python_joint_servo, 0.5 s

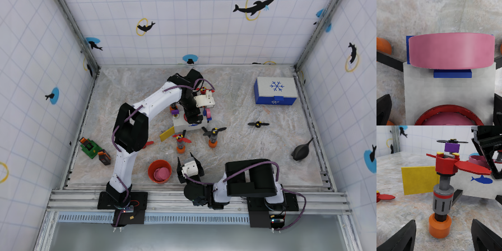R joints 90 116 34 67 71 10, 159 49 93, 94 32 -8, 33 -94 9, 52. L joints -36 123 107 -59 12 42, 367 -1 103, 8 -32 -95, -98 -20 -1, 91. Camera -172 14 950, 49 2 -87, 1 -100 -2
right.servo_j([1.576, 2.018, 0.586, 1.172, 1.234, 0.169])
right.gripper.move(0.052)
left.servo_j([-0.635, 2.153, 1.872, -1.033, 0.217, 0.734])
left.gripper.move(0.091)

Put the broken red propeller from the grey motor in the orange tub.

right.servo_j([1.534, 2.160, 0.638, 1.320, 1.248, 0.186])
left.servo_j([-0.638, 2.062, 1.995, -1.320, 0.181, 0.860])
